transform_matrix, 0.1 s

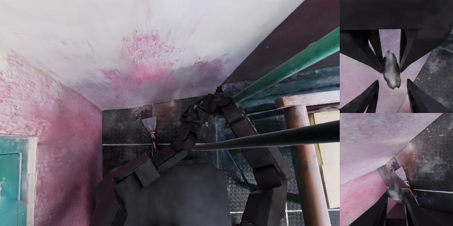R 476 -205 259, 24 60 -76, -49 -60 -63, 25. L 457 -181 247, 87 -31 -37, -49 -60 -63, 41. Camera 306 -11 1138, 15 -6 -99, -8 -100 4
right matrix: 0.839 -0.486 0.244 0.476 -0.524 -0.602 0.603 -0.205 -0.146 -0.634 -0.760 0.259; gripper: 0.025
left matrix: 0.027 -0.486 0.874 0.457 -0.736 -0.601 -0.311 -0.181 0.676 -0.635 -0.373 0.247; gripper: 0.041

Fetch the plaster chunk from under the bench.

right matrix: 0.840 -0.485 0.242 0.476 -0.522 -0.603 0.603 -0.207 -0.147 -0.633 -0.760 0.257; gripper: 0.010
left matrix: 0.028 -0.485 0.874 0.460 -0.735 -0.603 -0.311 -0.181 0.678 -0.634 -0.373 0.248; gripper: 0.009
